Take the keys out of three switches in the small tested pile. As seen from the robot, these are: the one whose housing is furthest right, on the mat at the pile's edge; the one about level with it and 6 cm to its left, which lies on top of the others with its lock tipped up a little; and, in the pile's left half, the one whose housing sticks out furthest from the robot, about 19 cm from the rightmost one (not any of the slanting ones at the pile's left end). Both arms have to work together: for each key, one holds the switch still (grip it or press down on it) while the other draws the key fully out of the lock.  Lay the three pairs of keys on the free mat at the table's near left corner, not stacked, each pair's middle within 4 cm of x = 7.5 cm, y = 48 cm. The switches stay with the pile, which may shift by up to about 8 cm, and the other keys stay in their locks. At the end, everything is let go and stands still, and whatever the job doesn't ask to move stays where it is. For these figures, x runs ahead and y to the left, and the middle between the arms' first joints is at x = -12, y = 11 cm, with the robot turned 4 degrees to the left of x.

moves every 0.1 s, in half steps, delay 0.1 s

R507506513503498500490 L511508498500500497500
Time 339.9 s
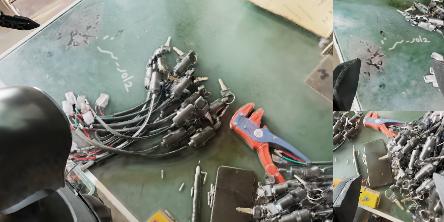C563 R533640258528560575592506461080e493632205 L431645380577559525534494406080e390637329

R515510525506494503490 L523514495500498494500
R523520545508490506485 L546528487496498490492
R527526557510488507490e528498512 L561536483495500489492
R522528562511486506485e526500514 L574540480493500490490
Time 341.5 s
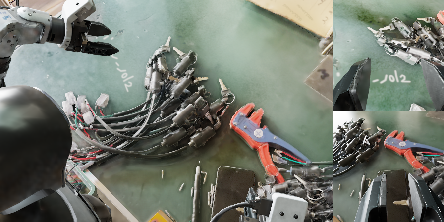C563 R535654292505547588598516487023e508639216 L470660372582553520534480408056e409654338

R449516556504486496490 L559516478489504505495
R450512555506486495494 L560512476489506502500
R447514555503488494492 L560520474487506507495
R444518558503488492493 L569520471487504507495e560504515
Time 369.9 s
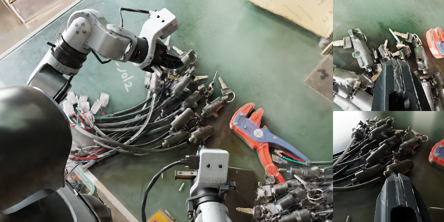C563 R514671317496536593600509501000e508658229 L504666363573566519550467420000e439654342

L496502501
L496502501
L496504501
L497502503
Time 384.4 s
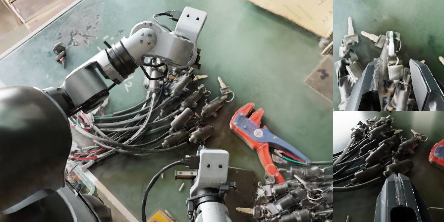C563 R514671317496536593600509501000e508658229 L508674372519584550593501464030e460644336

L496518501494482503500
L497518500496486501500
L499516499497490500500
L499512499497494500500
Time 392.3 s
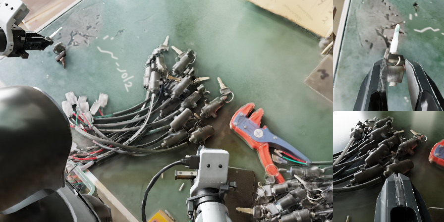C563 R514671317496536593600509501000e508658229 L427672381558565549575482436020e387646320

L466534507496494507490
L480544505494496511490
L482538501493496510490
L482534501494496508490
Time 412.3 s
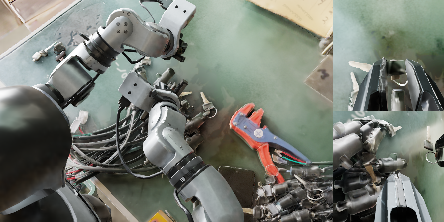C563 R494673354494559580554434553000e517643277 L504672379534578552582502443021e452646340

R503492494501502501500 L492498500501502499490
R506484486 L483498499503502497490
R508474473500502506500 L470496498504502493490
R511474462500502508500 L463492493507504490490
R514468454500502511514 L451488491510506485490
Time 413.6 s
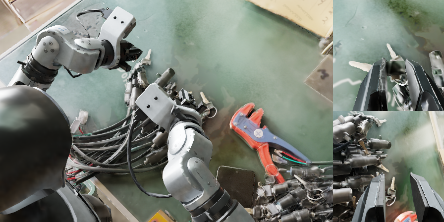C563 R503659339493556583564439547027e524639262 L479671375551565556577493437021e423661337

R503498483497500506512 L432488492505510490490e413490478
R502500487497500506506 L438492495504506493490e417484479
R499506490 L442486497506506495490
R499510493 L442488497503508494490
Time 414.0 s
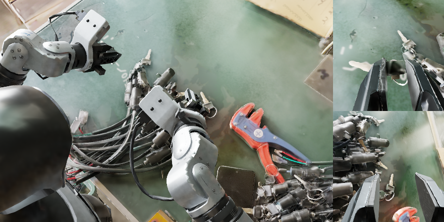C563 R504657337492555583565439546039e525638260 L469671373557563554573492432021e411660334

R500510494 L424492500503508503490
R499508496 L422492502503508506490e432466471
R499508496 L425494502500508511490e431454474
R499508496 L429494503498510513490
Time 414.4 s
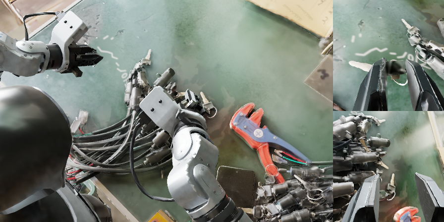C563 R504658336491555583565440547039e525639259 L457670370561563548567491427021e400657329

R500506497 L439490502495510513490
L432498504492510518490
L432500504491510522490e459436486
L431502505492508524490e458428482
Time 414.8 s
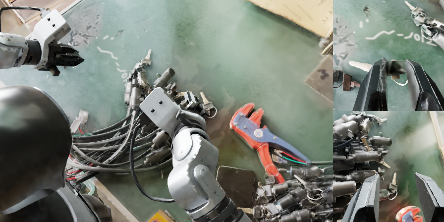C563 R504658336491556582566441547039e525639259 L448670369560570539560493420021e393649327

L439498505494510520490
L445492508497510517490
L443500512495510521490
L442508511494508525490
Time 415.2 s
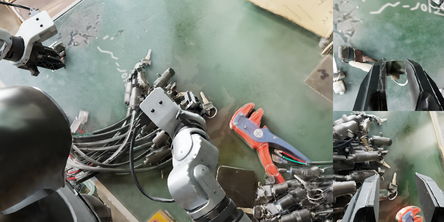C563 R504658336491556582566441547039e525639259 L438671366553580528553494416021e387639324

L461524514495504521490
L480532516498498516490
L493538513498496510490
L488534508498494510490
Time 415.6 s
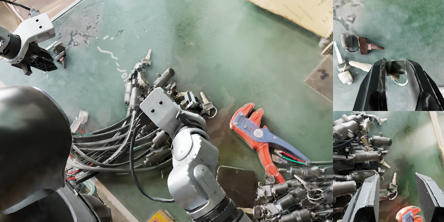C563 R504658336491556582566441547039e525639259 L434675367546586522549496413021e387635325

L489530505498496507490e500492500
L490526507498496504490e499492499
L491522508
L491516508
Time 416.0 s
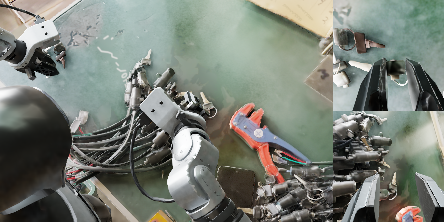C563 R504658336491556582566441547039e525639259 L434680367544587521549496413021e387634325

L490516507
L488516508500494503490
L488514508500494503490
L487512507500494503490
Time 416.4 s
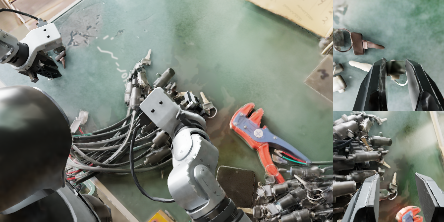C563 R504658336491556582566441547039e525639259 L434682367544587521549496413021e388635325

L487510507
L487506507
L488504508
L488502508
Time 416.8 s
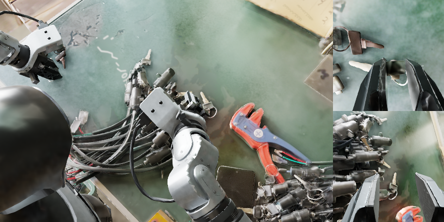C563 R504658336491556582566441547039e525639259 L434684367544587521550496413021e388635325

L488502508
L487500507
L490500507
L494498505
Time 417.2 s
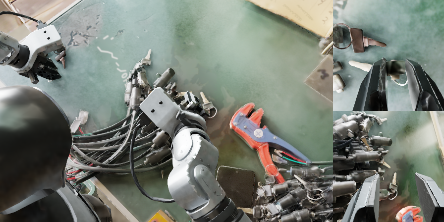C563 R504659336491556582566441547039e525639259 L434684367543588521551496414021e388635325

L496498504
hold
hold
hold
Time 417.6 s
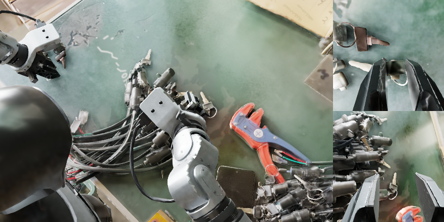C563 R504659336491556582566441547039e525639259 L433684368543588522552497414021e387635325

hold
L500500500501500501514
L500500500501500501506
hold
hold
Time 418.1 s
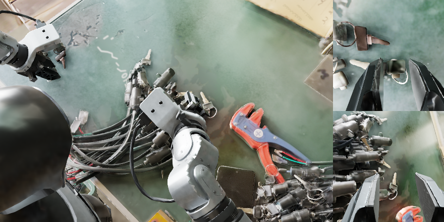C563 R504659336491556582566441547039e525639259 L433684368542588522552497415028e387635325

hold
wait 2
L497488500
L493474498
L489454497500500497500
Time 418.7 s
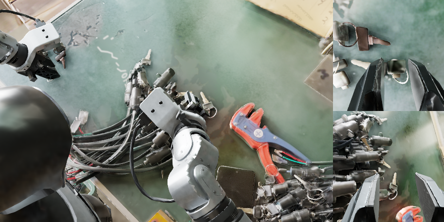C563 R504659336491556582566441547039e525639259 L432683368542588523552497415027e387635325

L486440500502498496500
L480430511506496492514
L473426518509492489514
L469430529512488483524
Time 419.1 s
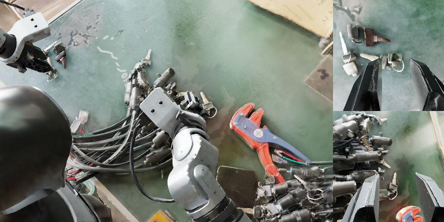C563 R504659336491556582566441547039e525639259 L430673368545586523552496415035e386633323

L468438539513486479516
L472454537513486479524
L476466533512488483516
L485482519507492490510
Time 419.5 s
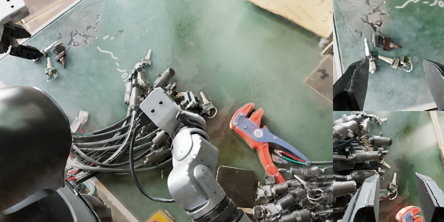C563 R504659336491556582566441547039e525639259 L426664373552579533558495419064e385632321

L491492511503496497500
L494498505
L494500503
L496502501
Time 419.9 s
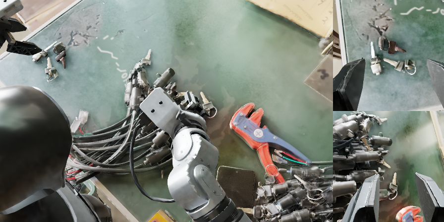C563 R504659336491556582566441547039e525639259 L425662375554576535560495420070e384633320

L496502501
L496502501
hold
hold
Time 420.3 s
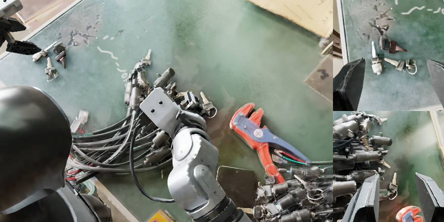C563 R504659336491556582566441547039e525639259 L424662375554577536560495420070e384633320

hold
hold
hold
hold
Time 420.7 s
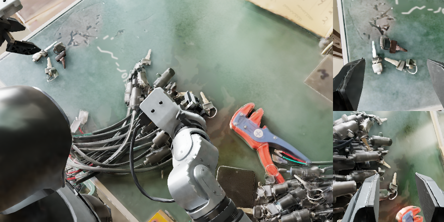C563 R504659336491556582566441547039e525639259 L424662375554577536560495420070e384633320

hold
hold
hold
hold
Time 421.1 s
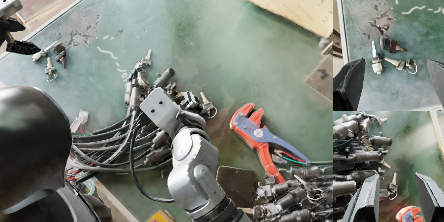C563 R504659336491556582566441547039e525639259 L424662375554577536560495420070e384633320

hold
hold
hold
hold
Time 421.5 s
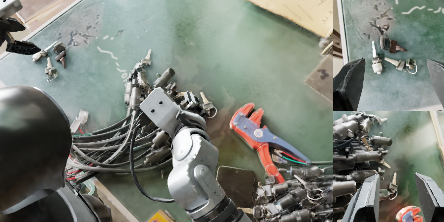C563 R504659336491556582566441547039e525639259 L424662375554577536560495420070e384633320

done
